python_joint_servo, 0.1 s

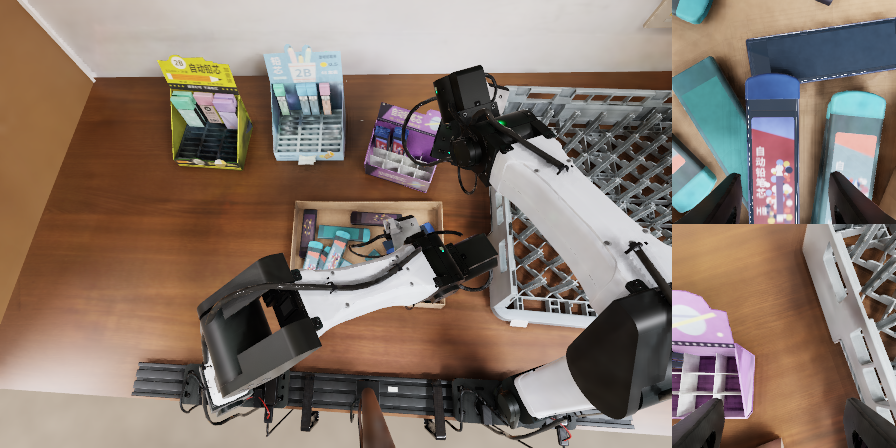R joints 20 100 82 -42 24 33, 426 -163 184, 57 -21 -79, -33 -94 1, 60. L joints -64 114 79 -50 -20 -80, 228 -65 53, 34 9 -94, 32 -95 2, 40. Camera 40 10 750, 37 9 -93, 5 -100 -7
right.servo_j([0.355, 1.738, 1.428, -0.737, 0.412, 0.568])
right.gripper.move(0.060)
left.servo_j([-1.113, 1.996, 1.384, -0.878, -0.350, -1.404])
left.gripper.move(0.040)

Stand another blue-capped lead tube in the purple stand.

right.gripper.move(0.061)
left.servo_j([-1.098, 1.996, 1.351, -0.857, -0.337, -1.382])
left.gripper.move(0.039)
